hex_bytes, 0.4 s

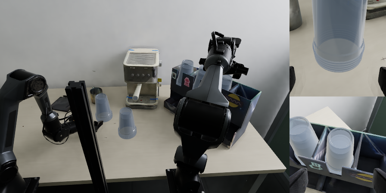R 305 318 634, 42 65 63, 84 0 -55, 79. L -267 621 699, 43 40 81, 88 0 -47, 99. Camera 664, 0 56 83, 100 0 0

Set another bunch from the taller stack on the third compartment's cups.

done
